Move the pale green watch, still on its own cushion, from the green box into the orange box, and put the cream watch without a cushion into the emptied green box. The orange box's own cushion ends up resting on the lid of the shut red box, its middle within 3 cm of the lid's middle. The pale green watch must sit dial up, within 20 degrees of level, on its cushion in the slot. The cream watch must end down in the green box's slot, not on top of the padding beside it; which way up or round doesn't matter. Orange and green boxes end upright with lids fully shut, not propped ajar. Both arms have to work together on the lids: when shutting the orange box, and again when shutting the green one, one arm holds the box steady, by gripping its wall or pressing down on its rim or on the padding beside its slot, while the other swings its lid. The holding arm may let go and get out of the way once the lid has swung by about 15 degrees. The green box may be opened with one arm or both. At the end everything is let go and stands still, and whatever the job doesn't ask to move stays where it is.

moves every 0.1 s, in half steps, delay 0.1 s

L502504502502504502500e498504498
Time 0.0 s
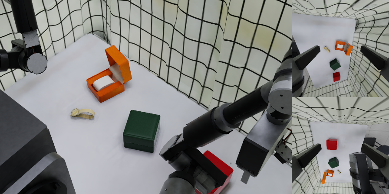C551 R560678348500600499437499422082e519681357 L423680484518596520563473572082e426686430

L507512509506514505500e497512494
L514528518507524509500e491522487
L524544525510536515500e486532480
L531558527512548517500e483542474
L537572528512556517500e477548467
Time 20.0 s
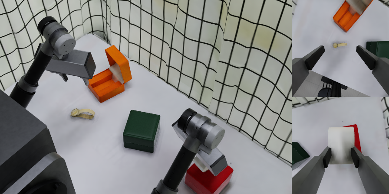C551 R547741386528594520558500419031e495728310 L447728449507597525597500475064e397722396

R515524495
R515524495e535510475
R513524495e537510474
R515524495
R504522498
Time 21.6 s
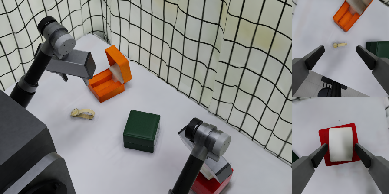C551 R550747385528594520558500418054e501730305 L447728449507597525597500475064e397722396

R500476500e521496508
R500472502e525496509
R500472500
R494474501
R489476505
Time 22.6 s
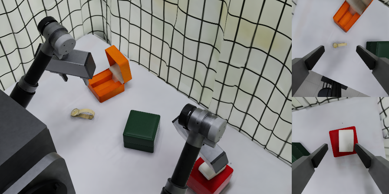C551 R546737386528594520558500419054e505727310 L447728449507597525597500475064e397722396

hold
hold
R489502511500494502500e504498502
R460504538500482504500e511494513
R425506567497470506500e520488524
R393510581495460510500e529482535
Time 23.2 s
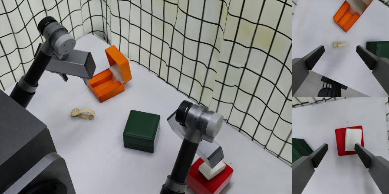C551 R537738394522595522568501427054e508726313 L447728449507597525597500475064e397722396

R375516577491452511500e534476542
R369526561485450510500e538472544
R375534539481452508500e539470546
R394538517477458506500e538468544
R420540500475466505500e536468540
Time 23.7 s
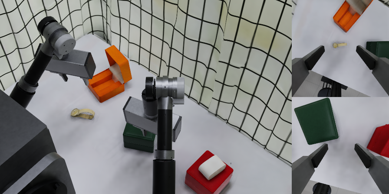C551 R503746407503599513593502463054e517719324 L447728449507597525597500475064e397722396

R445536490477474504500e533470534
R465526486482484500500e526476525
R485516490490492499500e515486514
R496506498e506496505
hold
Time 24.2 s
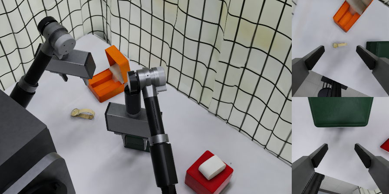C551 R494752405500600499597500477054e523714330 L447728449507597525597500475064e397722396

hold
hold
hold
R502512504500500500486
R501522506500500500486
R502526504
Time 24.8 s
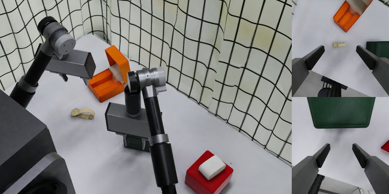C551 R494754406500600500597500476042e523714330 L447728449507597525597500475064e397722396

R502520504
R502520502
R502526502
R500528502
R500520502
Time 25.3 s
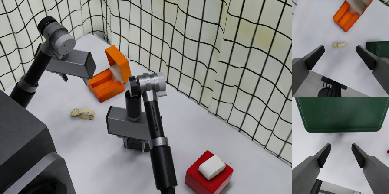C551 R494761407499600500597500476042e522715329 L447728449507597525597500475064e397722396

R502522502e508498499
R502526502e508500497
R502528500
R500520500
R503502508
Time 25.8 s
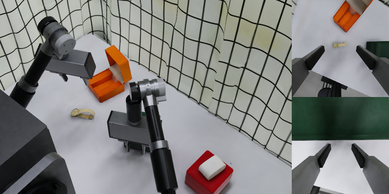C551 R494767408500600500597500476042e523715328 L447728449507597525597500475064e397722396

R504488519
R504484517
R503484510
R501482508496500502500
R501480508494500501500
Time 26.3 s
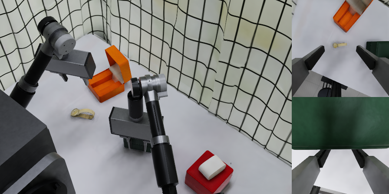C551 R495764411500600498597500476042e523712332 L447728449507597525597500475064e397722396

R501478508492500503500
R501476506485498505500e504468535
R501476506486498503500e502464540
R503474508486500503500
R501476508485500505500
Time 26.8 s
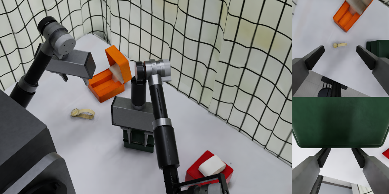C551 R496758412497599485597500476042e522705340 L447728449507597525597500475064e397722396

R501476510486500503500
R501476512490500501500
R500474516496500502500
R503476514
R503476512
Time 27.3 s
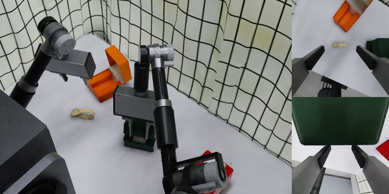C551 R496752415495597477597499476042e521698348 L447728449507597525597500475064e397722396

R505478515504500500500
R505480515506500499500
R505484515508500497500
R504484517510500497500
R504484517512500497500
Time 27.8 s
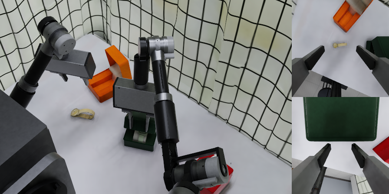C551 R497747419496598483597500477042e521696349 L447728449507597525597500475064e397722396

R504482519514500497500e497512492
R506484521514498497500e497510492
R502486520514500497500
R506486523515500495500
R506488523515500495500
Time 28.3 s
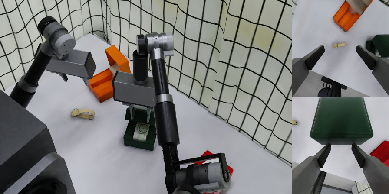C551 R498742425499600497597500476042e522697347 L447728449507597525597500475064e397722396

R505492515510500499500
R504492517510500499500
R506492523513500495500
R505496515508498497500
R505496515510500499500
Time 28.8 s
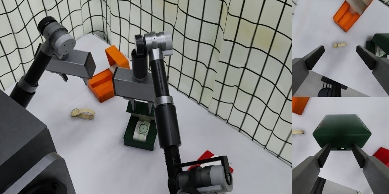C551 R499739430502600508597500477042e523698346 L447728449507597525597500475064e397722396

R506494523514500497500e495512491
R505498515508500497500e490510495
R503498514508500499500
R505496525514500497500
R504500517508500497500
